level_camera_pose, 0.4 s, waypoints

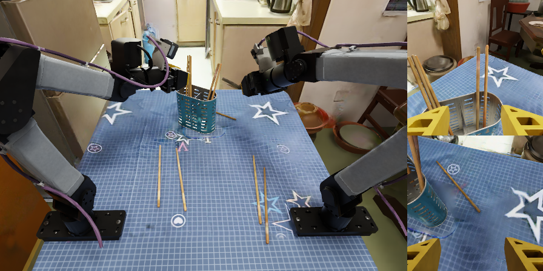R 157 373 664, -28 62 73, 94 2 35, 49. L -63 334 677, 74 19 64, 66 -2 -75, 40. Camera 582, 0 65 76, 100 0 0
R539593416472562573594502535049 L484584419574519564566498425040

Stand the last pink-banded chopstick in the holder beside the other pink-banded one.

L484581419575516564565500424040
